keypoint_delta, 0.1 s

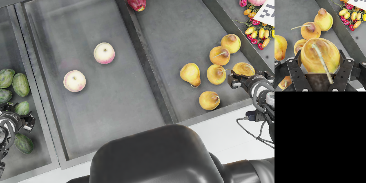R 373 1156 326, -6 80 60, 99 0 10, 74. L -412 1209 200, 3 86 50, -84 -25 48, 52. Camera 1309, 0 98 22, 100 0 0

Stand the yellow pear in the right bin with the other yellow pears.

R514512506516499504495499496 L494510504511503495492498503
